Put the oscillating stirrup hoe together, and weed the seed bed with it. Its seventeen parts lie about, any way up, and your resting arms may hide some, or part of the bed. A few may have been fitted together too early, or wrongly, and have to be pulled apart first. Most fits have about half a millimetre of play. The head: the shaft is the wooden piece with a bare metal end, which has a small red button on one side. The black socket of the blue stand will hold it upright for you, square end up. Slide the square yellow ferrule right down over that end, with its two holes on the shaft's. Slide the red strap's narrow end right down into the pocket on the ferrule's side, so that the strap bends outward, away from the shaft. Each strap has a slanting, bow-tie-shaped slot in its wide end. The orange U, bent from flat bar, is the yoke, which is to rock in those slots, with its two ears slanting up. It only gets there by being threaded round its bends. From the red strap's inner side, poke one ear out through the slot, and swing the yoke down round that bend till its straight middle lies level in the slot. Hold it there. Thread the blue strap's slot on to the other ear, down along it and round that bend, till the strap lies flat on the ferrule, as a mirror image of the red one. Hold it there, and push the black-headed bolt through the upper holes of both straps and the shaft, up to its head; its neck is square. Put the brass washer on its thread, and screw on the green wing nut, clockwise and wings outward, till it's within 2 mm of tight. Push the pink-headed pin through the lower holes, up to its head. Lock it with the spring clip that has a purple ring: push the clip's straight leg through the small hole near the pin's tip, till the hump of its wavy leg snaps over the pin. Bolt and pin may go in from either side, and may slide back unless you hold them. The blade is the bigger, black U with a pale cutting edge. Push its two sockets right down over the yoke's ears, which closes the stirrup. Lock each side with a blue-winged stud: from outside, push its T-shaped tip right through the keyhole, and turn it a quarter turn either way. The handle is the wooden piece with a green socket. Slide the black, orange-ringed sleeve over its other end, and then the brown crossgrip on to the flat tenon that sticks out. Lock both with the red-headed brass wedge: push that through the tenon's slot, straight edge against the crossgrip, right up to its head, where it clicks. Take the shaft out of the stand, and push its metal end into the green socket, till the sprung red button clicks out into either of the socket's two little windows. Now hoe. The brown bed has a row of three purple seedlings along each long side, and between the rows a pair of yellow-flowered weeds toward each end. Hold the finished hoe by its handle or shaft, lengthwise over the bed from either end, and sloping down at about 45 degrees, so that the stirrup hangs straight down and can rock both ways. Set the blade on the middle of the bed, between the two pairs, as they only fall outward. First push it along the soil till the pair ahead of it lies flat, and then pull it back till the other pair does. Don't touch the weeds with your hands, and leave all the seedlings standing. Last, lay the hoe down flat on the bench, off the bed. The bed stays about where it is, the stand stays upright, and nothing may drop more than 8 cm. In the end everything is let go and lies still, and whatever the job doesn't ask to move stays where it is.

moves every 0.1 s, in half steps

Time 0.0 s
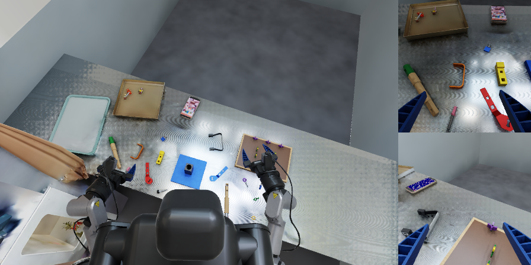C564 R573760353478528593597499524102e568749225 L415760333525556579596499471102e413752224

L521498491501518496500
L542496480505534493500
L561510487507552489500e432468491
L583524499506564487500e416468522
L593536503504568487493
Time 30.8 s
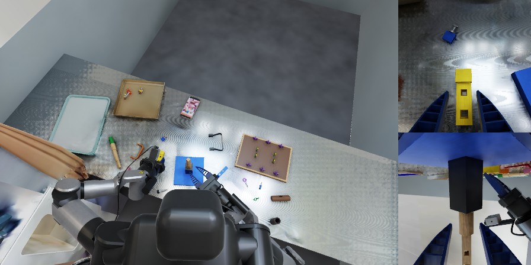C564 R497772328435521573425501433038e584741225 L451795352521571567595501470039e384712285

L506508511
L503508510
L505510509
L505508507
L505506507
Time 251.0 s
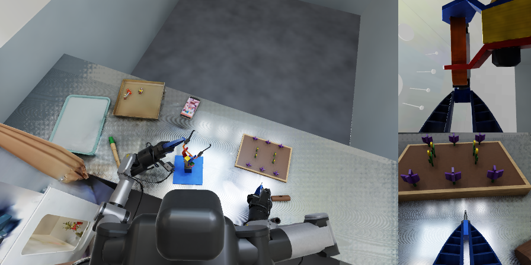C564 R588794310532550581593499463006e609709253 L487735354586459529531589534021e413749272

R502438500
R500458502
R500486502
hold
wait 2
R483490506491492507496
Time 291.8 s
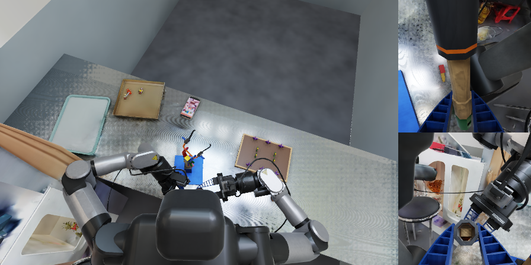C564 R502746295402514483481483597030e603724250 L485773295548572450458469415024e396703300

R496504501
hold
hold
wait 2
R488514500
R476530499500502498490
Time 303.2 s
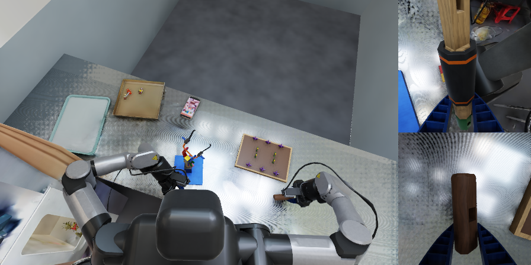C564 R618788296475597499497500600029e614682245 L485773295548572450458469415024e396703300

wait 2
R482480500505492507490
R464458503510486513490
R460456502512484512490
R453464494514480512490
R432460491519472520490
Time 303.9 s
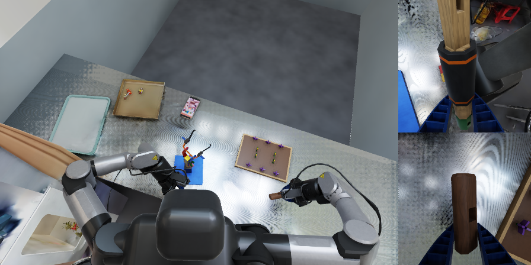C564 R607778297463593505482487597029e613674243 L485773295548572450458469415024e396703300

R411448496524466529490
R400442508529464532490
R397442512531462532490
R394446511533462532490e500544470
R396446508533462532490e500544482
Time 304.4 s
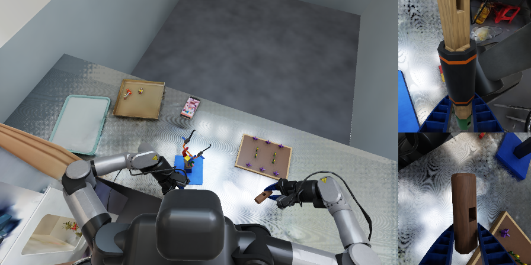C564 R581765298436576510458454578029e613683232 L485773295548572450458469415024e396703300

R394446509531460532490
R394450509531460532490
R392452509531460532490
R392452507531460532490
R392452507531458532490
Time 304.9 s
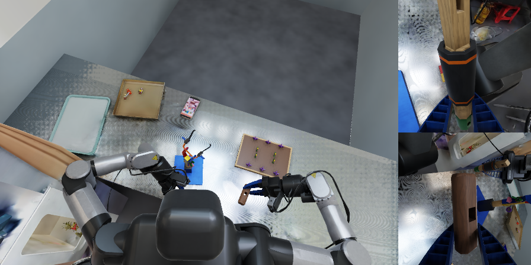C564 R553752299415552500453423543029e613694236 L485773295548572450458469415024e396703300

R390452507531458532490
R388452508531460534490
R388454506531458534490e484560571
R390458505531458532490e475560584
R392460505530460530490
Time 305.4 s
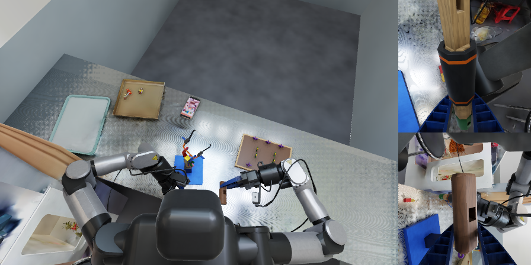C564 R525741300407529477470405504029e609710252 L485773295548572450458469415024e396703300

R388466506531460532490
R386472506529460532490
R412498506517474520490e450534576
R438522505507488509490e472510544
R472522500
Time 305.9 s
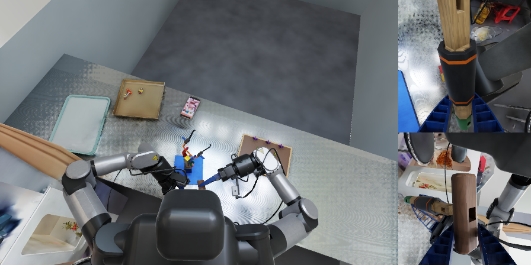C564 R504741301410517460489402483029e597722270 L485773295548572450458469415024e396703300

R492506499
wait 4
R496504501
R494508501
R492510501498498502490
R492508503e500486516
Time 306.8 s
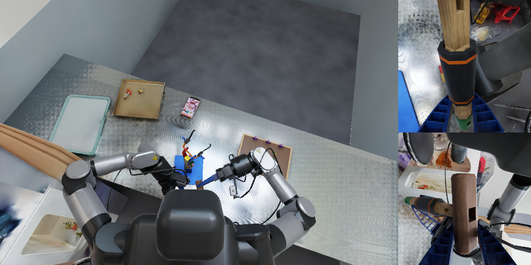C564 R502742301410516459491402483029e596723271 L485773295548572450458469415024e396703300

R494504501e506482513
R500504500
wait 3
R498504500
R496508501502500498490
R494510501
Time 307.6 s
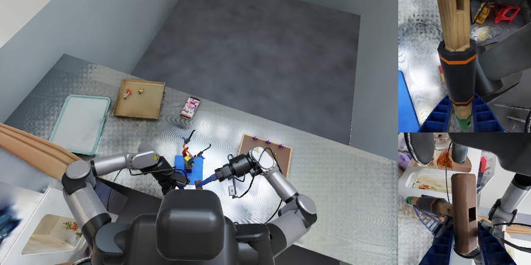C564 R501744301411517459490402483029e597721272 L485773295548572450458469415024e396703300

R494508499e505484509
R492508499502500498490e507480509
R494510499
R498506498
hold
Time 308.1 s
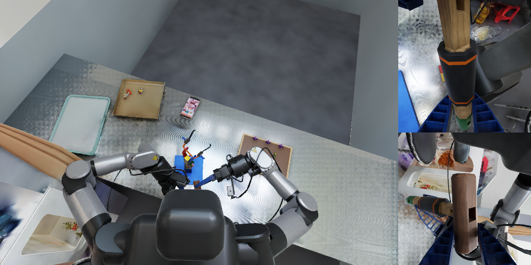C564 R500745301411518459489402482029e597719274 L485773294548572450458469415024e396703300

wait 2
R492512499
R486520500
R484520500
R486516500
R486516502e497496508
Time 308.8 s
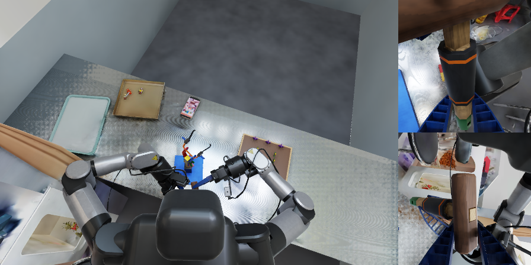C564 R497749301411518459489402482029e595721275 L485773294548572450458469415024e396703300

R492508501e501490510
R494508501 L504498501
R492510501 L504498501
R490512499
R488512500
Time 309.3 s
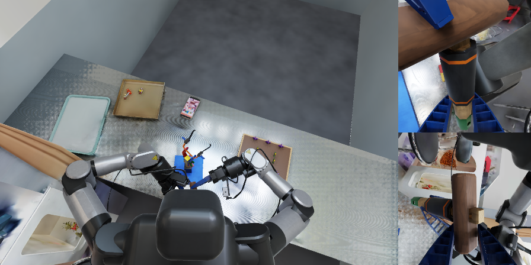C564 R495751301411518459488402482030e595721276 L485773294548572450458469415024e396703300

R492508501
R496504501e503492506
Re503490506
hold
hold
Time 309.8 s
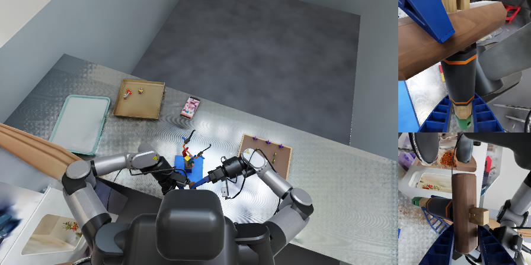C564 R495752301411518459488402482030e594720277 L485773295548572450458469415024e396703300

hold
R498500500500500498514
R498500500500500498510
R500500500502500500507
L496502499
L496502499
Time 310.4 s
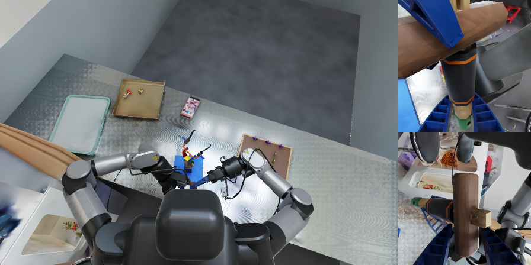C564 R494752301411519459488403481039e594720277 L486773295548572450458469415024e397703300

L498502498
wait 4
R504498501
R508498503
R521494509
R532492516
R535492519
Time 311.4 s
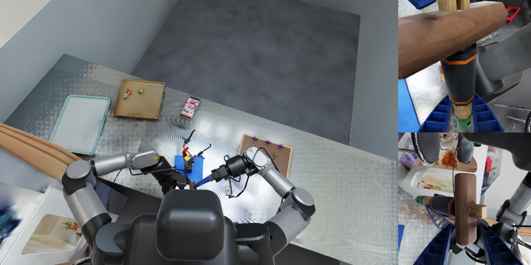C564 R500751303411519459488402481039e595719277 L485773295548572450458469415024e397703300

R531492518e507478509
R518494512e505482507
R506502503
hold
hold
R512486502489510495500 L488486512504508497490
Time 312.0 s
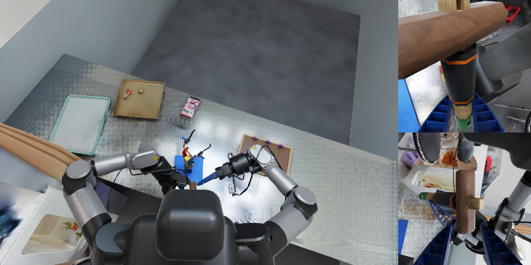C564 R503750305410519460487402483039e597715277 L485773295547572449456469416024e396703300

R527474504478520489500 L475474526509516493490
R532488498465532481500 L472464542518524483490
R525506490456540476500 L468460547521534479490
R520522481454542474500 L472458546523536477490
R517528477452542474500 L476458544523534475490
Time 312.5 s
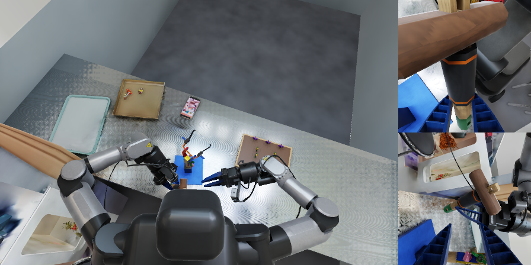C564 R509750305405527484470408525039e608702265 L477764304545573448430493429024e395700300

R513532474452542474500 L479458539523534475490
R511536474452542474500 L481458537523534475490e501468504
R509538475452542476500 L487458534522534473490e501464504
R507542475452542476500 L486462532525532474490
R505542475456538476500 L495474519519524479490
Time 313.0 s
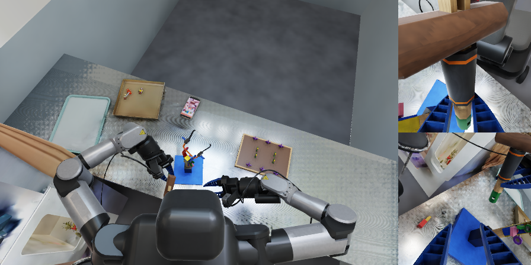C564 R512761300412547505472438573039e613688257 L472755311546573449413524457024e395694301

R501536478461534479500 L503484510514518484490
R500530484470528484500 L505494503505510491490e503480504
R498526486476522485500 Le503476504
R499522490478520487500 L499498504
R497518492482516490500
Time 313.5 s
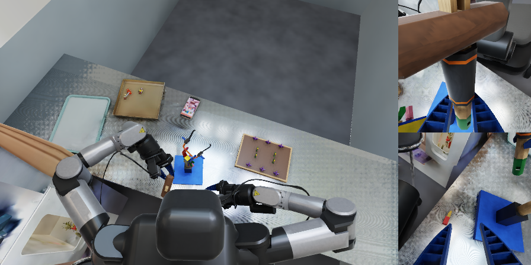C564 R512769297422562511485464592039e612681261 L473753312546572449412530463024e396692301

R497516494487512492500e493494521
R495514495489510493500 Le500480500
R495510495491508495500 Le500476500
R495508495494506497500
R495506497494506497500
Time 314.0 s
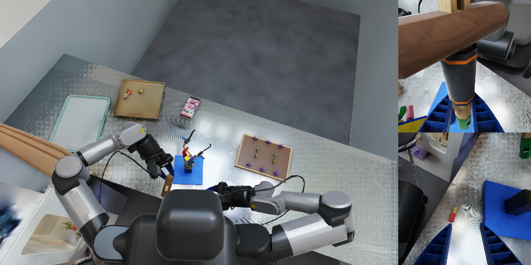C564 R512773295427567512492474596039e610681266 L473753312546572449412530463024e396689302

R497506496494504497500
R497516494489510495500
R497528492482516490500 Le500482500
R490548485474524487500 Le502478500
R486564486468530484500
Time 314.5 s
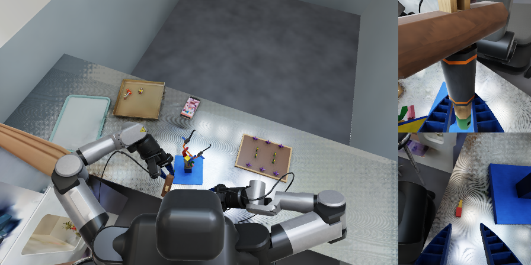C564 R512782294436576511506491599039e609688268 L473753312547572449412531463024e396686302

R482564486474520489500
R481556495487510496500
R490534497494506497500
R495510497
hold
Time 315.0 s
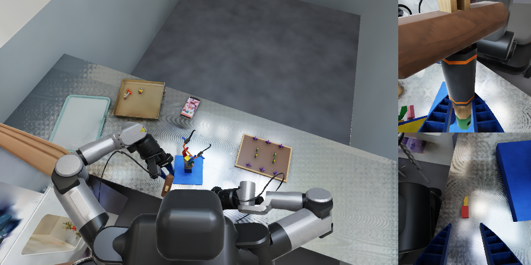C564 R509791293440579509514499599039e606699272 L473753312546572449412530463024e396686302

hold
hold
R490514501500502500490
R482524502500502500490
R480524501498500500494
R484518502
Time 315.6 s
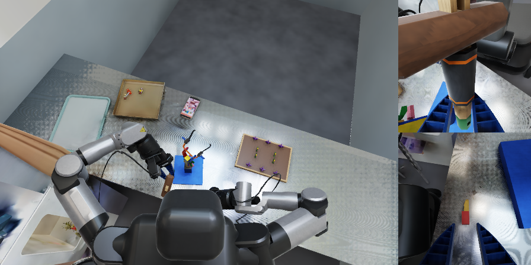C564 R506794293440579509514499599029e605704273 L473753312546572449412530463024e396686302

R490512501
R494510501
R494510501
R492512501
R492512501
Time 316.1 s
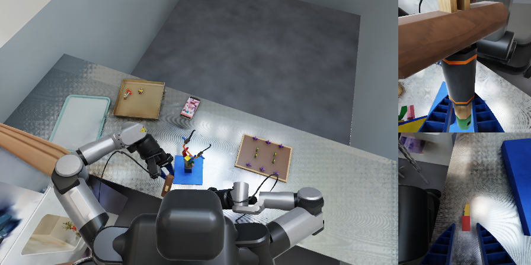C564 R504797293440579509514499599029e603708274 L473753312546572449412530463024e396686302

R494510501
R494508501
R494506503
R498504502
hold
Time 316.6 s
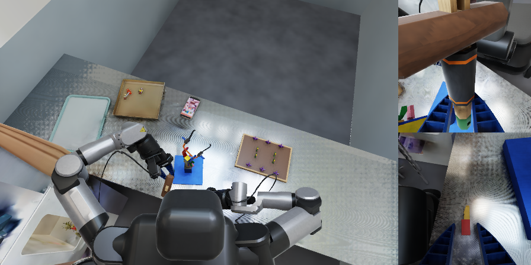C564 R503799293440579509514500599029e602709274 L473753312546572449412530463024e396686302

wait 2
R500500500500502500494
R500500500500502500494
R500500498500500500488
R498500500500500500488
R498500500500500500490
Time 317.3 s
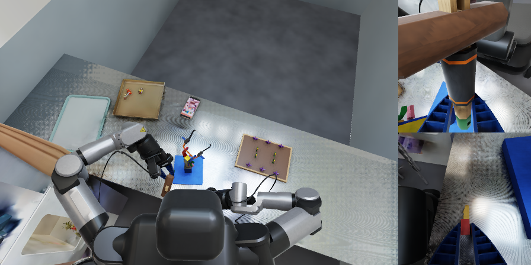C564 R503799293440579509515500599013e602710274 L473753312546572449412530463024e396686302

R500500500500500500492
R500500500500500500494
R500500500500500500495
R500500500500500500495
R500500500500500500504
